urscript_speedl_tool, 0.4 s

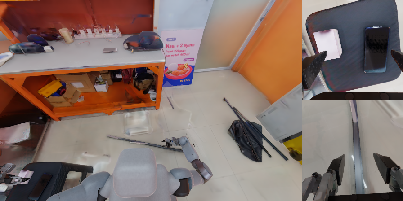R 149 1398 474, -70 70 14, 19 0 98, 51. L -798 890 90, 3 98 19, 99 0 -17, 101. Camera 1510, 1 78 63, 100 -2 0

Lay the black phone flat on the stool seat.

halt
